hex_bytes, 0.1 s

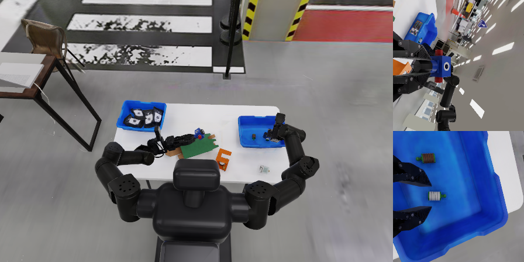R 479 1260 677, 13 93 35, 95 -1 -32, 40. L -30 1095 586, 97 -22 13, 2 -44 -90, 25. Camera 1323, -1 86 50, 100 1 0

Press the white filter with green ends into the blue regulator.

7FC7FB8108008008009C4800800800800800800FFF
